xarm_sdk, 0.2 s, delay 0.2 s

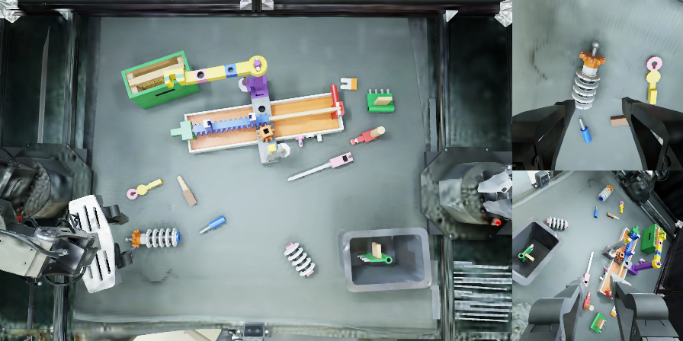R -6 -293 337, -1 68 -73, 72 51 47, 28. L -91 241 114, -5 -5 -100, 95 31 -6, 48. Camera -5 -7 717, 7 1 -100, 1 -100 0
right.set_servo_cartesian([-5.8, -293.1, 337.1, 147.6, -29.7, 143.1])
right.set_gripper_position(374)
left.set_servo_cartesian([-90.8, 241.3, 114.2, -176.7, 1.7, 108.2])
left.set_gripper_position(638)

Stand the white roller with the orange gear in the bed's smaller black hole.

right.set_servo_cartesian([-5.9, -293.4, 337.2, 147.6, -29.8, 143.1])
right.set_gripper_position(363)
left.set_servo_cartesian([-106.3, 246.0, 90.3, -178.6, 0.5, 96.5])
left.set_gripper_position(646)
